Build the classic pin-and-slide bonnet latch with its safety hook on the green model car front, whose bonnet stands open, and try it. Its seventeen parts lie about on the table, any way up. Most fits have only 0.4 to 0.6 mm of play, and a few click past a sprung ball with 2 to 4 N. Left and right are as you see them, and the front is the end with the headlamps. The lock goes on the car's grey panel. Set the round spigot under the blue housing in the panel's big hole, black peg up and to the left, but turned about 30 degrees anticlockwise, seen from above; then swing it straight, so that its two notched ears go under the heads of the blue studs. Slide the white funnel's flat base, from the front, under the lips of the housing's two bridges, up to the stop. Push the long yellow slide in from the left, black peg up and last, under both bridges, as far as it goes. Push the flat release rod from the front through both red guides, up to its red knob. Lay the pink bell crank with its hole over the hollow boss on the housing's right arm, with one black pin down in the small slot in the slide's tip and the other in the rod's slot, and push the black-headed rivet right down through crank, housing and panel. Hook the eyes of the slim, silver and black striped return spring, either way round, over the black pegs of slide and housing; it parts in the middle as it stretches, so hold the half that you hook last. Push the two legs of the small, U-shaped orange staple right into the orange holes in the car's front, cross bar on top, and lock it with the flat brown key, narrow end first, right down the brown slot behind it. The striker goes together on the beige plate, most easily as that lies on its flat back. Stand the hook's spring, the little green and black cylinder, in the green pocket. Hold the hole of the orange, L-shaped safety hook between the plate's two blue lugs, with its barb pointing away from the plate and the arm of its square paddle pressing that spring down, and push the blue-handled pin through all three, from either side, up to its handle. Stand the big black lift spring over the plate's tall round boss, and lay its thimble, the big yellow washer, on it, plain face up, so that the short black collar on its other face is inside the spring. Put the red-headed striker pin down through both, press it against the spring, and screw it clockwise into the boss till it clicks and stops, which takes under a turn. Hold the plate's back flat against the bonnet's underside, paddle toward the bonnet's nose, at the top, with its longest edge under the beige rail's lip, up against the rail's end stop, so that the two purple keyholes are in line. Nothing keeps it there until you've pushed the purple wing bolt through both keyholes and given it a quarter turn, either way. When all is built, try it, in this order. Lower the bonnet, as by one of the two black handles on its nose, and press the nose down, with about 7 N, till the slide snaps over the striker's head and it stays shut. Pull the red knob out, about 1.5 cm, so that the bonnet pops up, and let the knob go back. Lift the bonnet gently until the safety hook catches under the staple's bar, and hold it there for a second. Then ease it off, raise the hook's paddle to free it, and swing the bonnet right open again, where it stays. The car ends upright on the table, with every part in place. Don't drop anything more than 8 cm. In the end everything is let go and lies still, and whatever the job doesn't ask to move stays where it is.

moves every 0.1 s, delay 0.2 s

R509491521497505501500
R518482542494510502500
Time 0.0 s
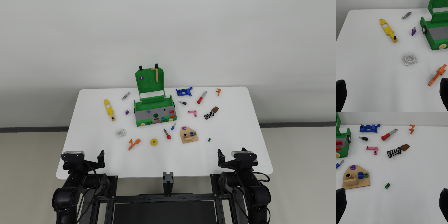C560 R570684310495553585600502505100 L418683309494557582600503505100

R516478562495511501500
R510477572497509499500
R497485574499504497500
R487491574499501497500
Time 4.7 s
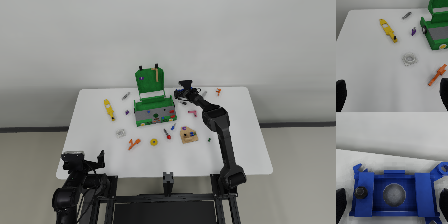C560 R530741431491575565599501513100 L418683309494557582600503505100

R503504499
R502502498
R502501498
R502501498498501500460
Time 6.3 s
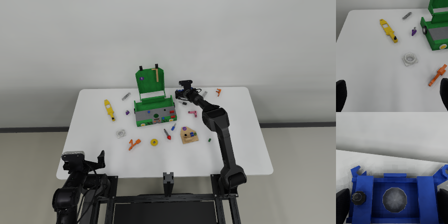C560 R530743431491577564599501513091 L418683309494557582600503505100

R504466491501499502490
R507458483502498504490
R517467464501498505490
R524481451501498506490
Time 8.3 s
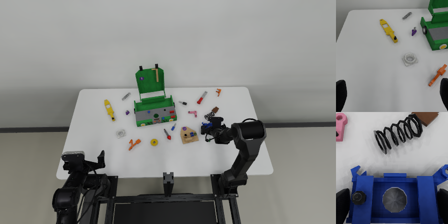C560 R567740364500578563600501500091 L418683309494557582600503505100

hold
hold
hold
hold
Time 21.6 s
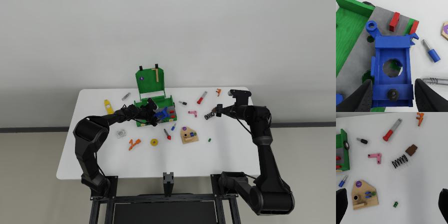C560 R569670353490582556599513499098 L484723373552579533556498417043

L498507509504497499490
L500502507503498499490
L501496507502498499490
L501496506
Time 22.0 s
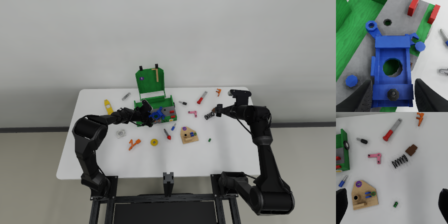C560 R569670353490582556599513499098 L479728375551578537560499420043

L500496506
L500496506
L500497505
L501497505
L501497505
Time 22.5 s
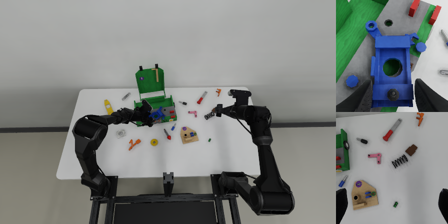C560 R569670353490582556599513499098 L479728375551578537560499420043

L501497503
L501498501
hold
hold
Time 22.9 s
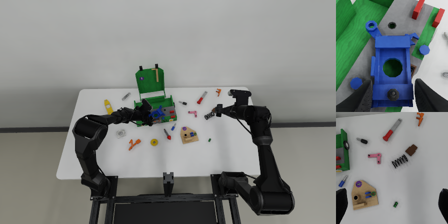C560 R569670353490582556599513499098 L479727377550577539561500421043

L501500500501499499490
L502501501
L501502500
L500503498
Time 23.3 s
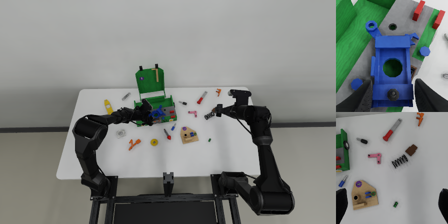C560 R569670353490582556599513499098 L479727377551577540562500421043

L501503497
L501503497
L500503496
L500503497
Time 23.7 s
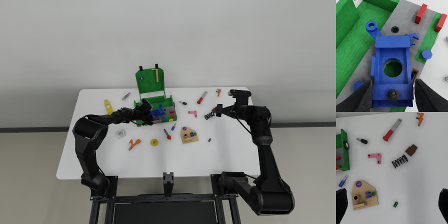C560 R569670353490582556599513499098 L479726378551576541562500422043

L500503497
L500502498
hold
hold
hold
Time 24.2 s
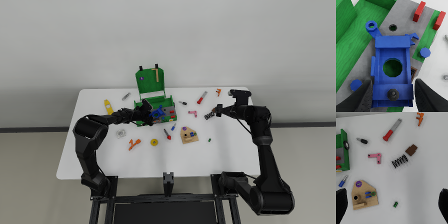C560 R569670353490582556599513499098 L479727377551576540562500421043

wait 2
L500501500
L500502500
L499502500
L499502500
L499502500
L500503501
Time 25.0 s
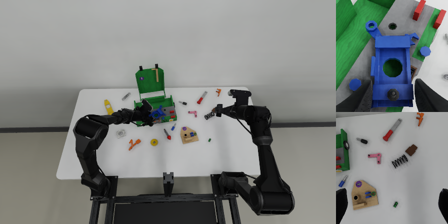C560 R569670353490582556599513499098 L479728377551576540562500421043

L500504501
L500504501
L500502501
hold
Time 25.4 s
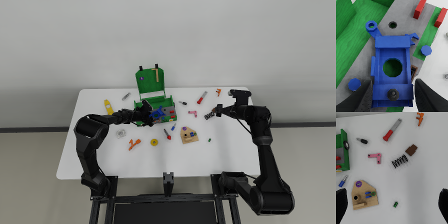C560 R569670353490582556599513499098 L479729377551576540562500422043

hold
L499501501500505500490
L499501502500511500490
L499500503500517500490
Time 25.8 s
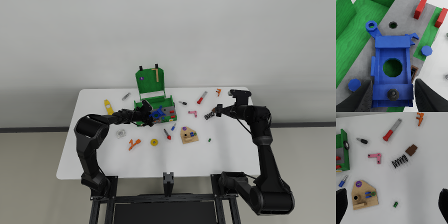C560 R569670353490582556599513499098 L479729377551576540562500421043

L500500502499519500490
L500500503499520501490
L499500503500519501490
L499500503500519501490
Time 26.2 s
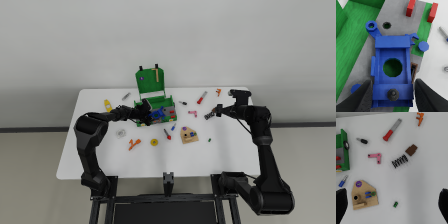C560 R569670353490582556599513499098 L479729378557576531548500412043

L499500503500519501490
L499500503500520501490
L499500503500520501490
L499500502500514500490
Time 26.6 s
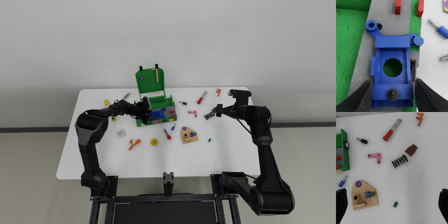C560 R569670353490582556599513499098 L478729379562577519529500404043

L499500500500507500490
hold
L500500500501503501490
L500500500501503501490
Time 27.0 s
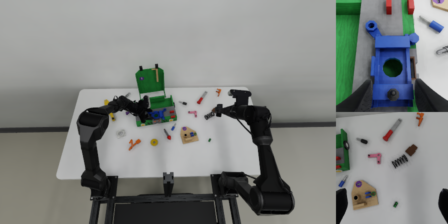C560 R569670353490582556599513499098 L478729379564576511518499402043

L500499501500501500490
L500498501500499500490
L500498501500499500514
L500499501500499500507
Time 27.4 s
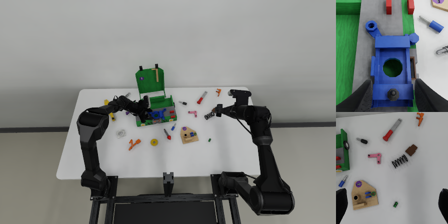C560 R569670353490582556599513499098 L478729379564577510518499402043

hold
hold
hold
hold
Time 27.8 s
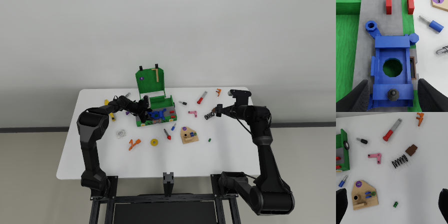C560 R569670353490582556599513499098 L478729379564577510518499402050

hold
L497495500
L494491500
L489485499
L486481497
L474477491499499501500
L463476485498498503500
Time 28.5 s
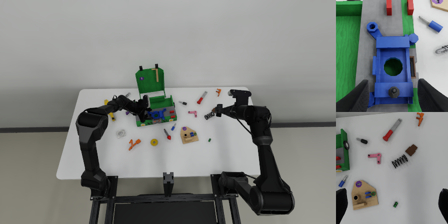C560 R569670353490582556599513499098 L477726380563577511517500401050

L451485475496496506500
L443494468495494509500
L440501464494492512505
L439503463494492513505
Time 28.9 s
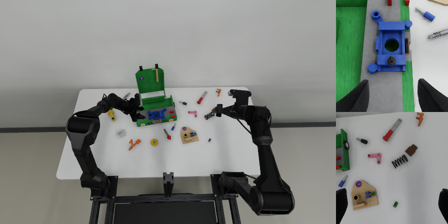C560 R569670353490582556599513499098 L464720376559580513520501402050

L439504463495492513506
L438504464495492513500
L439509465495491513500
L441513465495491513500
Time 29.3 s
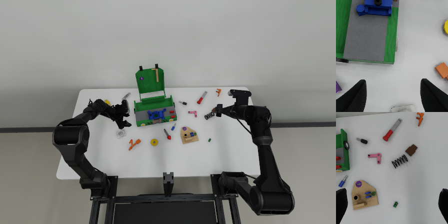C560 R569670353490582556599513499098 L444720364546588513528499404057

L462524475497494509500
L482532487498496506500
L494524496500498503500
L498515498
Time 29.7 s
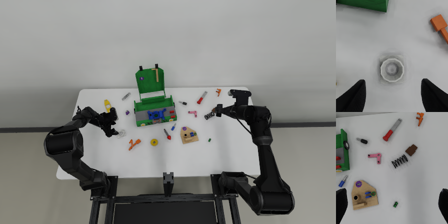C560 R569670353490582556599513499098 L428725354534593511536498407057

L501506498
L502503497
L502503497
L502503497
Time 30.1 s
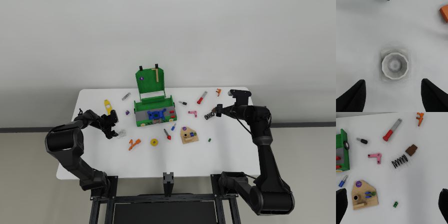C560 R569670353490582556599513499098 L426729355532594513537500407057

L501503497
L501502498
hold
hold
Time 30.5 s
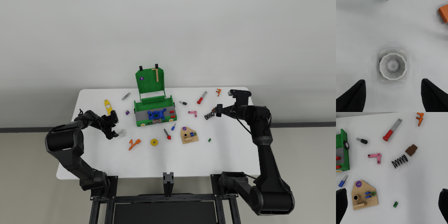C560 R569670353490582556599513499098 L427730354532594512538499407057

hold
L503507501
L506515502
L507519503499499501500
L506518504
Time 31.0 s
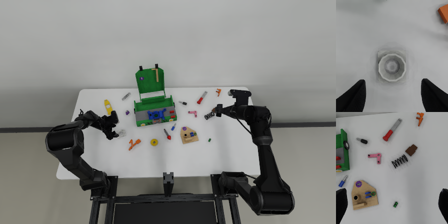C560 R569670353490582556599513499098 L428731354532594512538499407057

L505515503
L504512502
L503510502
L502508502
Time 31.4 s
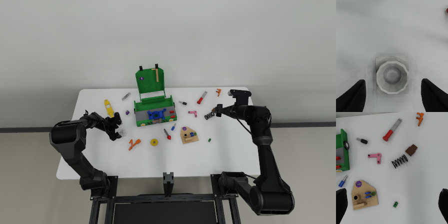C560 R569670353490582556599513499098 L430737355531594512538499408057

L502507502
L503507501
L503508501
L502505500
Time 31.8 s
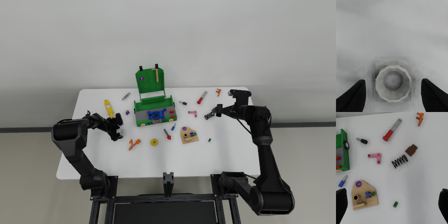C560 R569670353490582556599513499098 L430740355531594512539499408057

L501502500
L500501500
hold
L500500500500500500460
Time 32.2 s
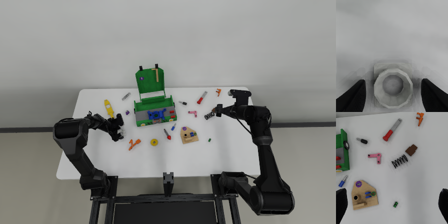C560 R569670353490582556599513499098 L431741355531594512539499408057

L500500500500500500460
L500500500500500500460
L500500500500500500461
L500500500500500500461
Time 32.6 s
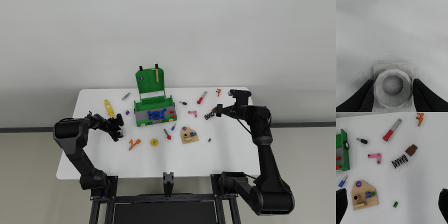C560 R569670353490582556599513499098 L431742356531594512539499408040

L500500500500500500461
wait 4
L500495500
L500490500
L500482500
L500476500
L510468502500502500490
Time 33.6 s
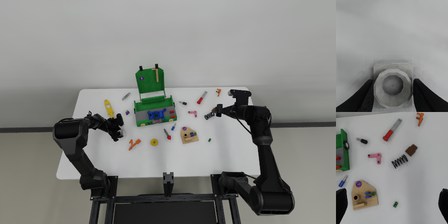C560 R569670353490582556599513499098 L431741355531594512539499408040

L519462505
L539467507501504500490
L553476507501506499490
L561482508501507499490
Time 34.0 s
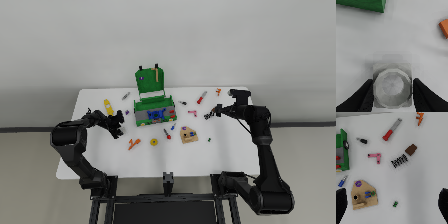C560 R569670353490582556599513499098 L435732356531594511537499407040

L564484509501507499490
L564485509500506500490
L564487508500506500490
L564488508500506500490
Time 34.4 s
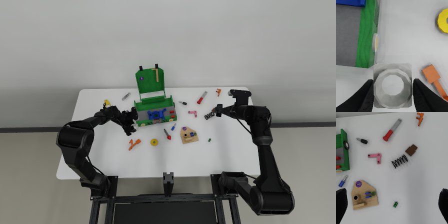C560 R569670353490582556599513499098 L456726358533594510528500404040

L563489509500506500490
L555495513500505500490
L547501516500505500490
L526509518
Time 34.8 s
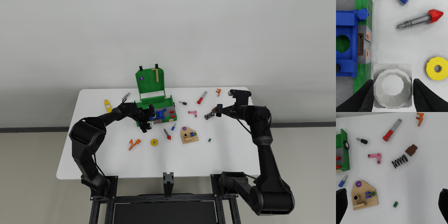C560 R569670353490582556599513499098 L478724361534594507520500402040

L511513518
L501509513
L499502509
L500496506
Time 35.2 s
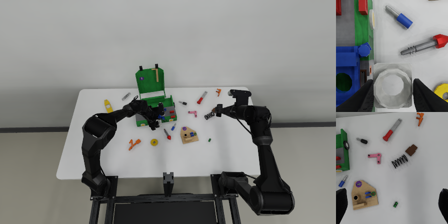C560 R569670353490582556599513499098 L487728365534594504517498401040

L500494506
L500495506
L500495506
L500496505
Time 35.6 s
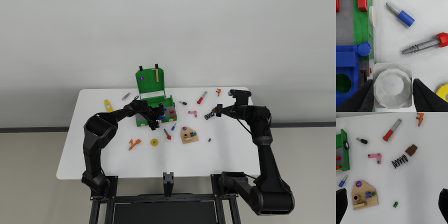C560 R569670353490582556599513499098 L486729365533594504517498401040

L499497503
L499498501
hold
hold
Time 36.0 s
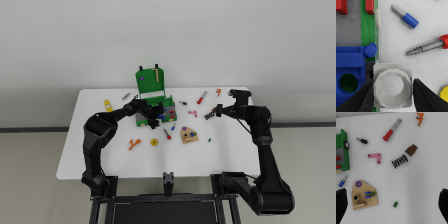C560 R569670353490582556599513499098 L486728367534594505517499402040

hold
L500499502
L499500503
L499500504
L498502503
L498503502500500501490
L497504502
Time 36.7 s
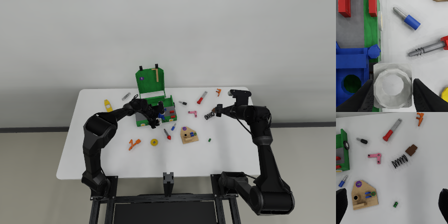C560 R569670353490582556599513499098 L487727368535594506517500401040

L498504501
L499504501
L499503500
L499503499
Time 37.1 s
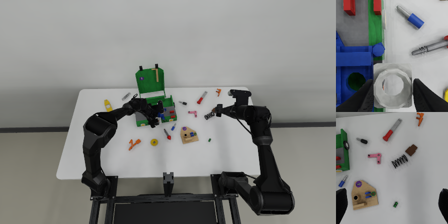C560 R569670353490582556599513499098 L486727369534594507517501402040

L499504499
L499504499
L499503499
hold
hold
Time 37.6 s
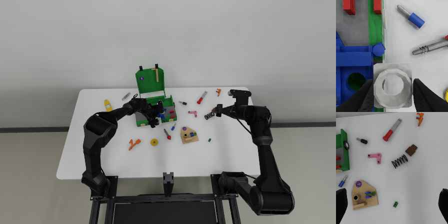C560 R569670353490582556599513499098 L486728369534594506517500401040

hold
hold
L501501500
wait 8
L499500503
L498500505
L498500506
L497500507
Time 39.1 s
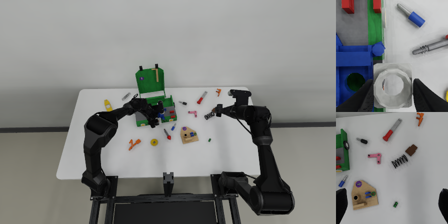C560 R569670353490582556599513499098 L486728369534594506517500401040

L496500507
L496500507
L497500505
L497500503
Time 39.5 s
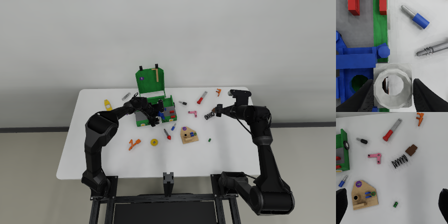C560 R569670353490582556599513499098 L486729371534594506517500401040

L498500502
L498500501
L498500501
L498500501
hold
L498499503
L498499506500500501490
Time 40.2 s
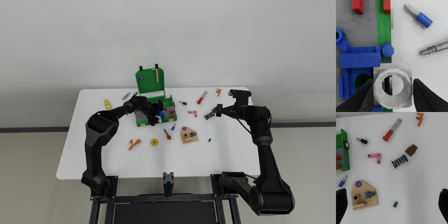C560 R569670353490582556599513499098 L486729372534594506517500401040

L499500506
L499500506
L499500507
L499499505
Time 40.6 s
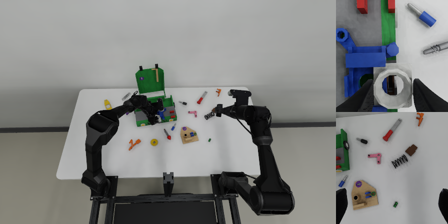C560 R569670353490582556599513499098 L485729374533594506516500401040

L499500502
hold
hold
hold
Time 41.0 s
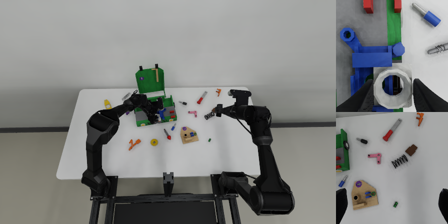C560 R569670353490582556599513499098 L485729375533594506516500401040

L499499504
L499499508
L499500507
L498500507
L498499508
L498499508
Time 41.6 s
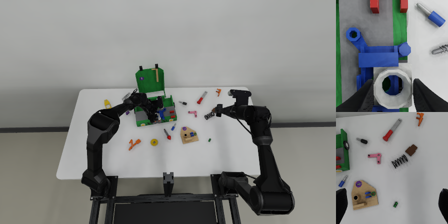C560 R569670353490582556599513499098 L485729377533594506517500401040

L499500508
L499500508
L499499508
L499500505
